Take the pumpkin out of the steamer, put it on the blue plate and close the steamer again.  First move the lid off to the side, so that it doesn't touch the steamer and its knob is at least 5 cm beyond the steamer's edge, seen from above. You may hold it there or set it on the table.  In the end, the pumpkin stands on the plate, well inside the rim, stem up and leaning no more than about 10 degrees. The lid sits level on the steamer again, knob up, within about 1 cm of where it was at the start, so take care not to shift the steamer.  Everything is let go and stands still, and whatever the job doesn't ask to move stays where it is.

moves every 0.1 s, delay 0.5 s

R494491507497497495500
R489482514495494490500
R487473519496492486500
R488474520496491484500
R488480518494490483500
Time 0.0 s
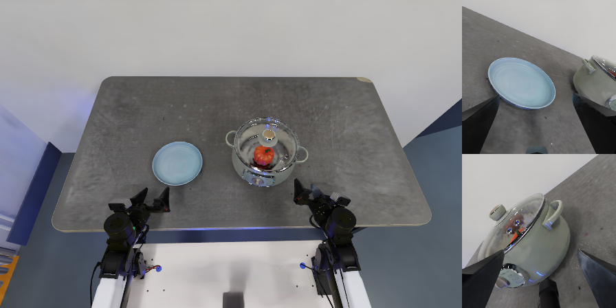C560 R562690330473522594577563508089 L440694325528526593588455486088

R488485517492490482500
R488488516492490482500
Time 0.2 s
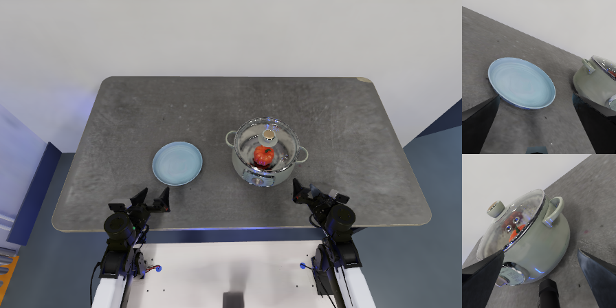C560 R560689332470529591580560507089 L440694325528526593588455486088

R489490516492490482500
R489491516492490482500
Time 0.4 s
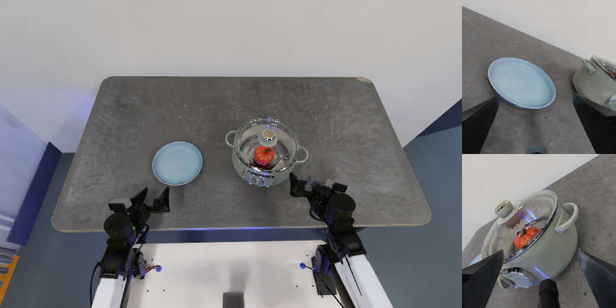C560 R557683336467534588584552511089 L440694325528526593588455486088

R488492516491490482500
R488493516491490482500
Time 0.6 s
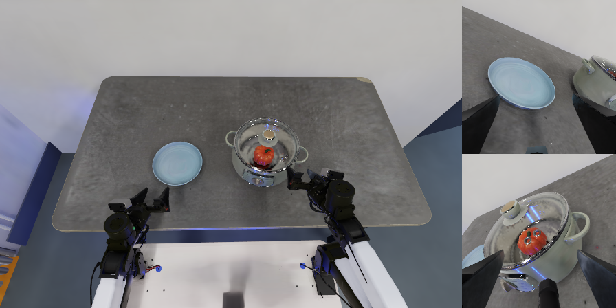C560 R554679339466542584589544515089 L440694325528526593588455486088

R488494517491490482500
R488495518492491483500
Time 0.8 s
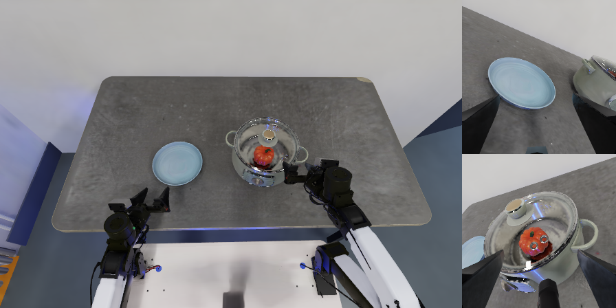C560 R551676343465549580592535519089 L440694325528526593588455486088

R488496517493492485500
R491498513494494488500
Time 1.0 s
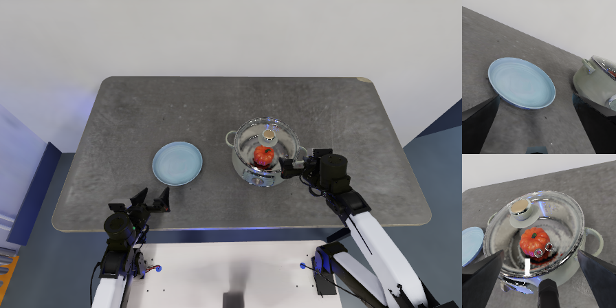C560 R548674346466557575594525524089 L440694325528526593588455486088

R493500511495496492500
R494501510496497494500
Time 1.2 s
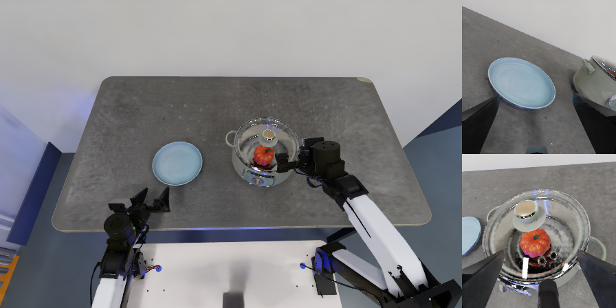C560 R545672350468565569594516529089 L440694325528526593588455486088

R495501508497498496500
R496501507498498497500
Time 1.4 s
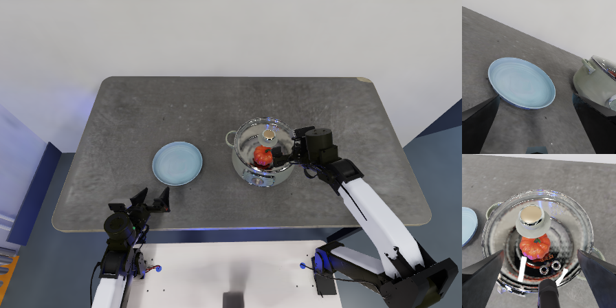C560 R542671353470570565594509533089 L440694325528526593588455486088

R496501507499498497500
R496501507499498497500
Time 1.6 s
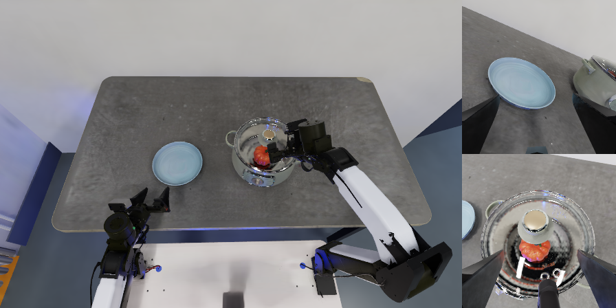C560 R541670355472573562593505536089 L440694325528526593588455486088

R496501506498499497500
R496501506498499497500
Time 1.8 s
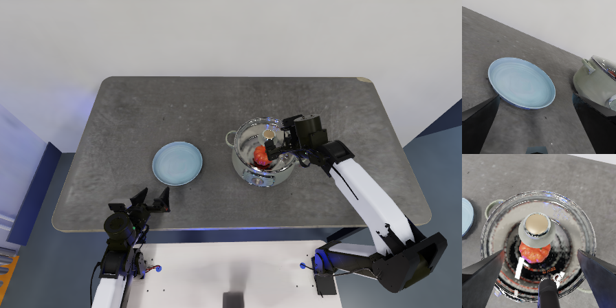C560 R539670357473575560593503537089 L440694325528526593588455486088

R498502504
R500502502
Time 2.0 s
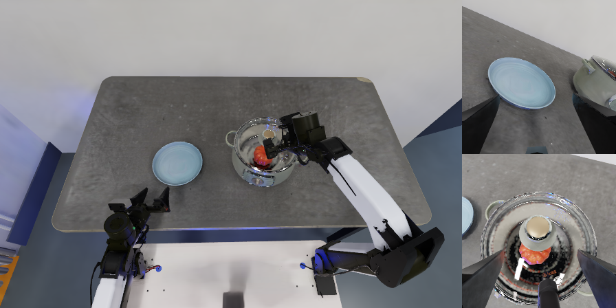C560 R539670358473576560592502539089 L440694325528526593588455486088

R501502501
R501502501
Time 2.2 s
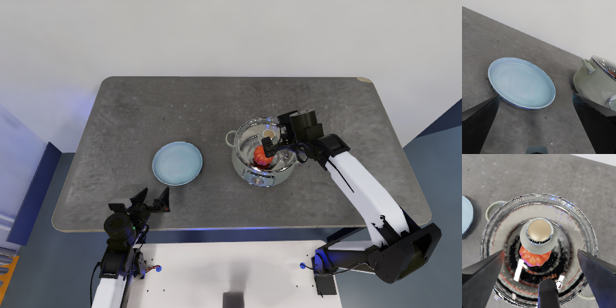C560 R538669359474576559592501539089 L440694325528526593588455486088

R500502501
R500502501
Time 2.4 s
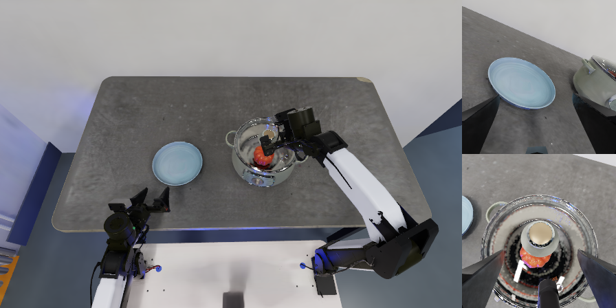C560 R537669360474577558592500540089 L440694325528526593588455486088

R500501501
hold
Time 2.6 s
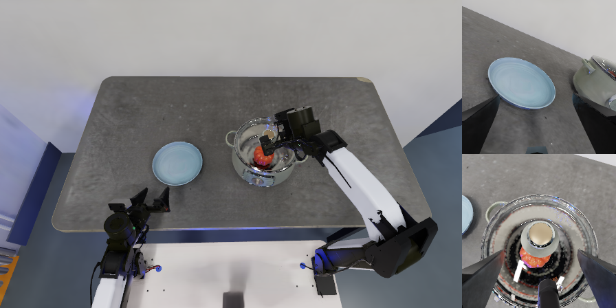C560 R537669360475577558592500540089 L440694325528526593588455486088

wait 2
R497508507500500500479
R495513513500500500479
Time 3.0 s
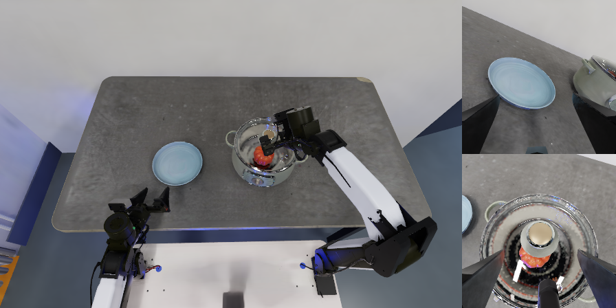C560 R537670360475578558592500540089 L440694325528526593588455486088

R495513514501500500489
R496510512
R496508510
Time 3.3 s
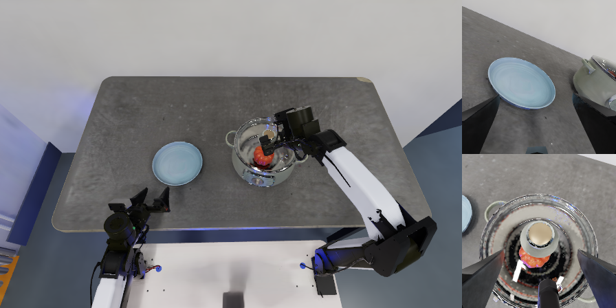C560 R537670360475578558592500540089 L440694325528526593588455486088

R497508509
R498506507
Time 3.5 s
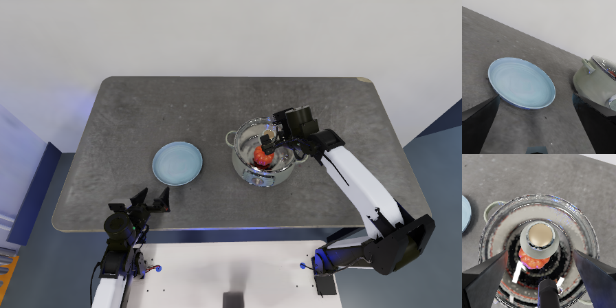C560 R536672362475578557592500540069 L440694325528526593588455486088

R498505506
R498505506
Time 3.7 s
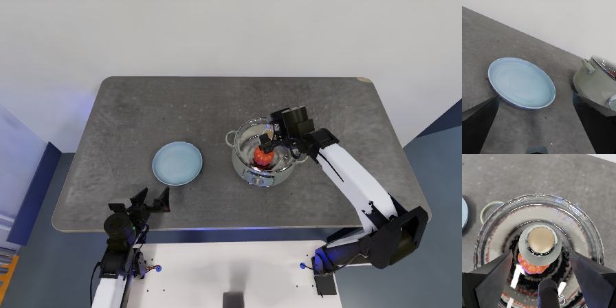C560 R535674364475578558592499540068 L440694325528526593588455486088

R498506506
R498505506
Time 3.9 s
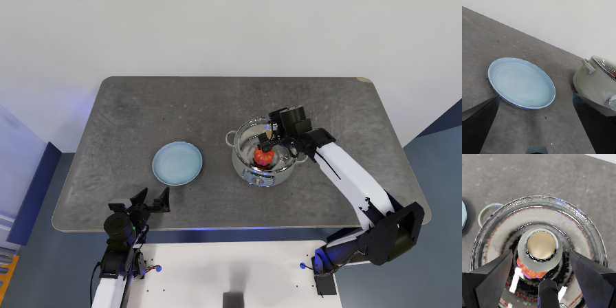C560 R534676366475578558592499540068 L440694325528526593588455486088

R499503504
R500502502
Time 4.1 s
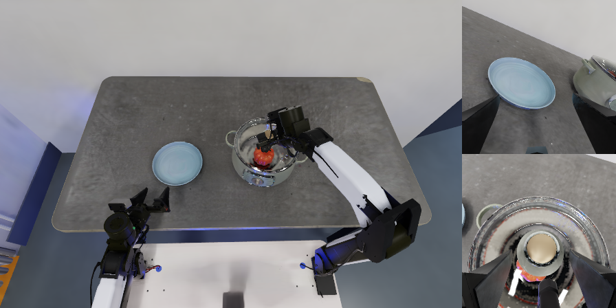C560 R534677367475578558592499540068 L440694325528526593588455486088

hold
hold
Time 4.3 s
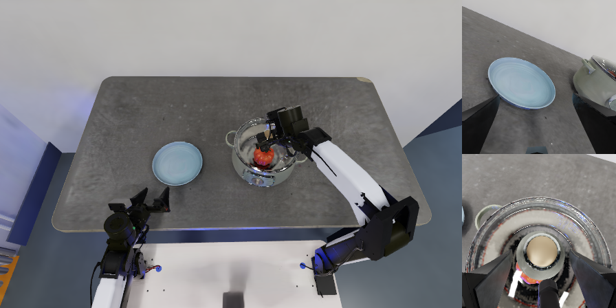C560 R533678368475578558592499540068 L440694325528526593588455486088

hold
R500501501500500500460
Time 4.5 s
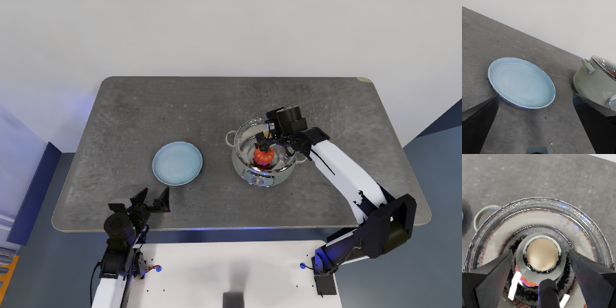C560 R533679368475578558592499540068 L440694325528526593588455486088

R501500500500500500460
R500500500500500500460
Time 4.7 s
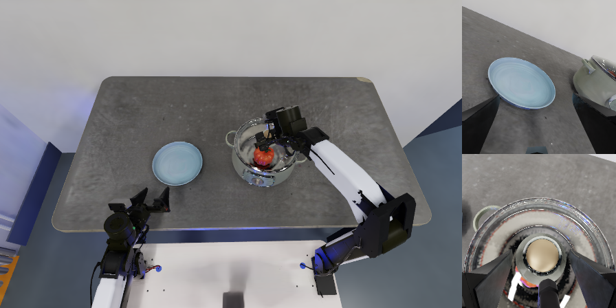C560 R533678369475578558592499540068 L440694325528526593588455486088

R500500500500500500460
R500500500500500500460
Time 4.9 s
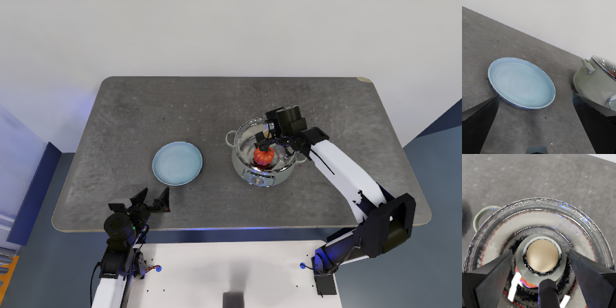C560 R533679369475578558592499540068 L440694325528526593588455486088

R500500500500500500460
R500486500 L508488503
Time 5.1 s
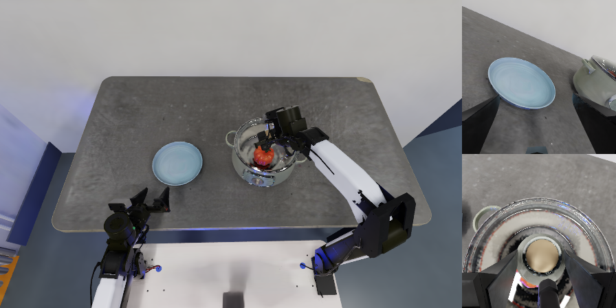C560 R533679369476578558592499540045 L440694325528526593588455486088

R500472500 L515475506
R504460502 L520467510500500502500
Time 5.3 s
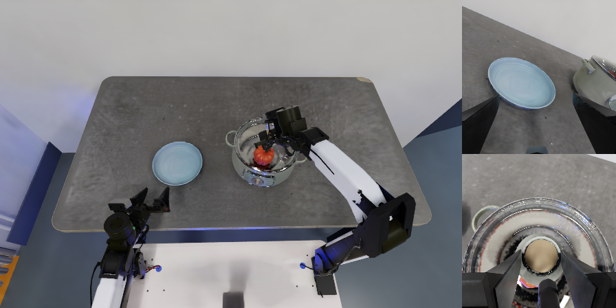C560 R533679369476578558592499540045 L440694325528526593588455486088

R506449507504500502490 L523468513499501503500
R517459512505501503490 L526475514498503505500
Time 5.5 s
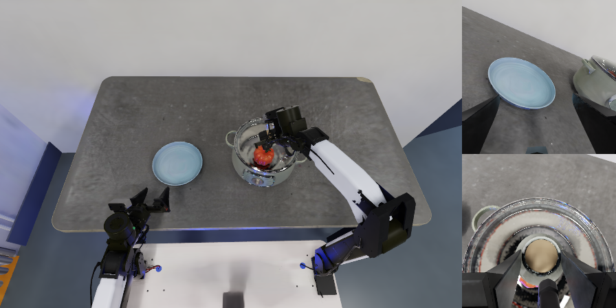C560 R533679369476578558592499540045 L440694325528526593588455486088

R528484507500501501464 L527480514497505507500
R534502505497501499484 L529485513496507508500
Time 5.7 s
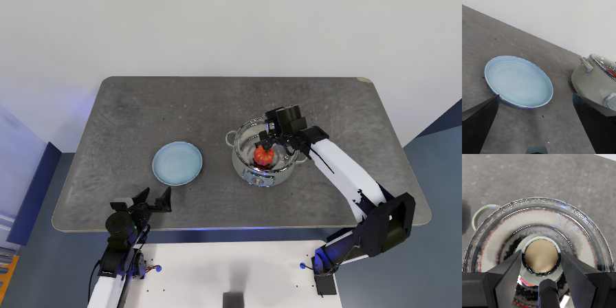C560 R534678367477581554592499540045 L444691325530527591588455484088

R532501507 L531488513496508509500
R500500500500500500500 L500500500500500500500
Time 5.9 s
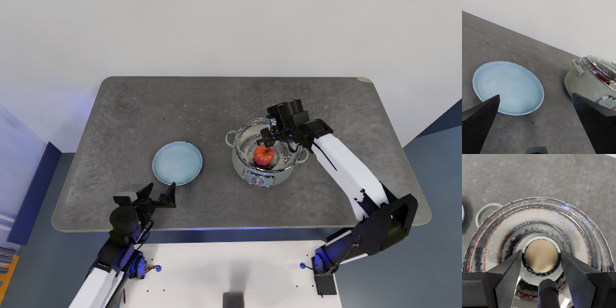C560 R535667370476578558592499539036 L449685327531529590589457483088

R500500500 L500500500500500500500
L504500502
